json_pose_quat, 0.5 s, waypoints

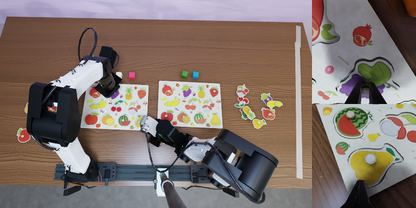R 184 39 18, 36 70 -61, 90 -44 2, 0. L 347 191 23, -1 0 -100, 79 -61 0, 11. Camera 60 0 795, 29 -1 -96, 1 -100 1
{"right": {"position": [0.184, 0.039, 0.018], "rotation": [0.225, -0.761, -0.477, -0.377], "gripper": 0.000}, "left": {"position": [0.347, 0.191, 0.023], "rotation": [0.001, -0.898, -0.440, 0.004], "gripper": 0.011}}

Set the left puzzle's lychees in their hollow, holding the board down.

{"right": {"position": [0.177, 0.028, 0.003], "rotation": [0.212, -0.776, -0.484, -0.345]}, "left": {"position": [0.346, 0.192, 0.035], "rotation": [0.002, -0.898, -0.440, 0.005], "gripper": 0.024}}
